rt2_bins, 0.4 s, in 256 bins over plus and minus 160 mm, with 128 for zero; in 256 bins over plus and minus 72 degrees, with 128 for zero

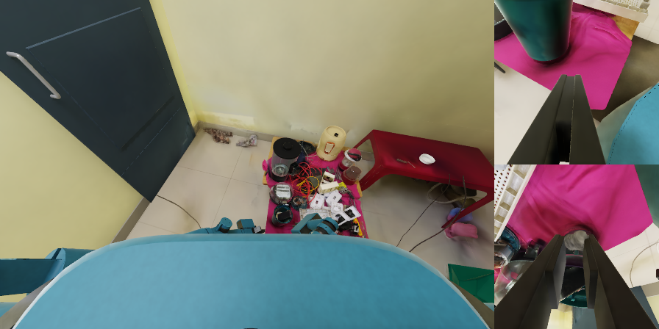R 344 -270 140, 25 20 -95, -63 77 0, 14. L 327 -85 95, 24 -74 -62, -95 -30 0, 0. Base. Camera 64 2 1095, 60 0 -80, 0 -100 0

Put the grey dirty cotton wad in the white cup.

0 127 127 133 128 128 128 210 128 128 128 128 128 128 255 128 128 128
